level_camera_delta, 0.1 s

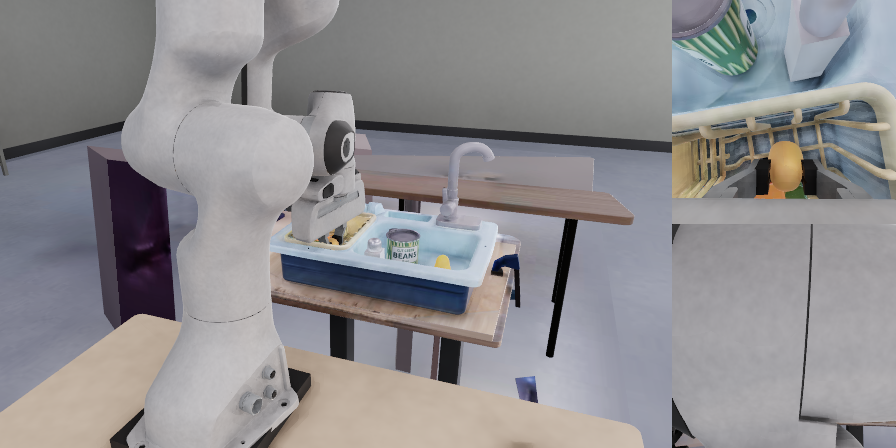R -11 401 908, 0 100 -1, -54 -1 -84, 25. Camera 467, 0 37 93, 100 1 0

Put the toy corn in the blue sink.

R500491500500500500496
